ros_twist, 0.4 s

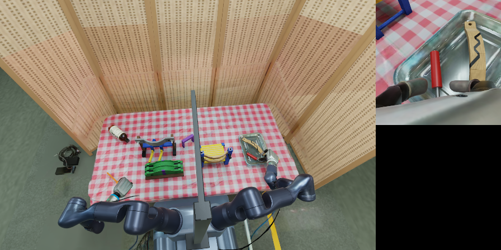R 383 -473 62, 49 54 -69, 69 -72 -8, 30, tips -11 92 119, -27 117 148, -30 76 98, -43 78 82, -58 81 72. L 241 417 63, 19 21 -96, 77 -63 1, 21, tips -3 92 115, 16 111 146, 17 78 90, 32 83 76, 51 85 69. Camera -151 23 1282, 56 -2 -83, -7 -100 -2

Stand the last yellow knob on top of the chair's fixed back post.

right_twist: {linear: {x: -0.032, y: -0.103, z: 0.030}, angular: {x: 0.08, y: 0.05, z: -0.12}}
right_gripper: {position: 0.040}
right_thumb: {thumb_x: -0.001, thumb_y: -0.002, thumb_z: 0.003}
right_index: {index_x: 0.000, index_y: 0.004, index_z: 0.001}
right_middle: {middle_x: 0.000, middle_y: 0.000, middle_z: 0.000}
right_ring: {ring_x: 0.000, ring_y: 0.000, ring_z: 0.000}
right_little: {little_x: 0.000, little_y: 0.000, little_z: 0.000}
left_twist: {linear: {x: 0.031, y: -0.098, z: 0.054}, angular: {x: -0.23, y: 0.16, z: -0.02}}
left_gripper: {position: 0.000}
left_thumb: {thumb_x: 0.000, thumb_y: 0.000, thumb_z: 0.000}
left_index: {index_x: 0.000, index_y: 0.000, index_z: 0.000}
left_middle: {middle_x: 0.000, middle_y: 0.000, middle_z: 0.000}
left_ring: {ring_x: 0.000, ring_y: 0.000, ring_z: 0.000}
left_little: {little_x: 0.000, little_y: 0.000, little_z: 0.000}
